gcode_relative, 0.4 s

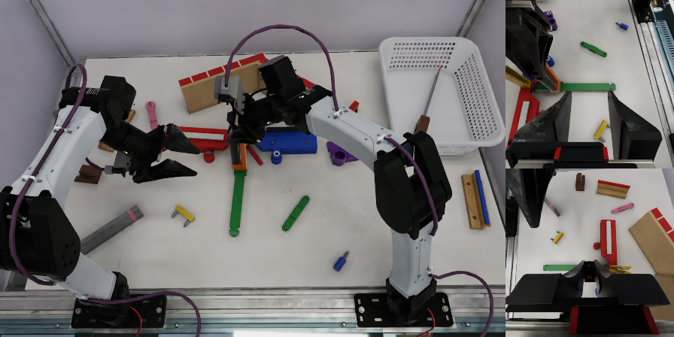R 353 62 155, 6 86 -51, 100 -7 1, 20. L 255 137 203, -5 -64 -77, -100 8 0, 50. Camera -177 -14 929, 50 3 -87, 0 -100 -3

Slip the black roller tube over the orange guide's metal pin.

T1 G91 G1 X0.7 Y-0.4 Z0.5 A0.0 B0.2 C0.3 S42.4
T2 G91 G1 X0.0 Y0.0 Z0.0 A0.0 B0.0 C0.0 S50.2
